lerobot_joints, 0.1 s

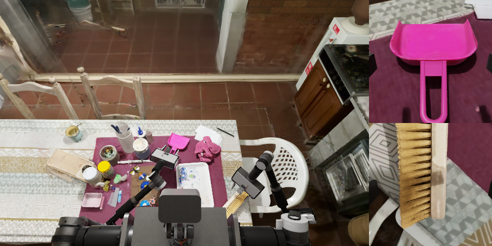R joints 123 -60 -105 -115 67 134 -86, 274 -317 128, -16 17 -97, 72 70 1, 82. L joints -90 -94 142 -104 35 58 -34, 565 72 91, 80 -28 -52, -35 -94 -3, 82. Camera -85 -9 1349, 56 0 -83, 0 -100 0
{"right_j1.pos": 122.8, "right_j2.pos": -60.0, "right_j3.pos": -105.1, "right_j4.pos": -115.2, "right_j5.pos": 67.3, "right_j6.pos": 133.5, "right_j7.pos": -86.3, "right_grip.pos": 100, "left_j1.pos": -90.4, "left_j2.pos": -94.4, "left_j3.pos": 142.1, "left_j4.pos": -104.5, "left_j5.pos": 34.6, "left_j6.pos": 58.3, "left_j7.pos": -34.3, "left_grip.pos": 100}

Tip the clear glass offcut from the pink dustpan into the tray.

{"right_j1.pos": 122.8, "right_j2.pos": -60.0, "right_j3.pos": -105.1, "right_j4.pos": -115.2, "right_j5.pos": 67.3, "right_j6.pos": 133.5, "right_j7.pos": -86.3, "right_grip.pos": 100, "left_j1.pos": -90.9, "left_j2.pos": -93.8, "left_j3.pos": 142.7, "left_j4.pos": -104.7, "left_j5.pos": 34.3, "left_j6.pos": 58.8, "left_j7.pos": -34.7, "left_grip.pos": 99}
